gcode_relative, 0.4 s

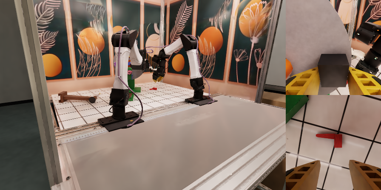R 396 -251 85, 25 9 -96, 28 -96 -2, 45. L 358 -70 245, 82 -57 -1, -57 -82 2, 38. Camera -667 608 328, 80 -54 -26, -55 -83 0

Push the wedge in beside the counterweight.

T1 G91 G1 X-0.1 Y-0.7 Z-0.4 A0.0 B0.0 C0.0 S46.0
T2 G91 G1 X0.0 Y0.0 Z0.0 A0.0 B0.0 C0.0 S26.8
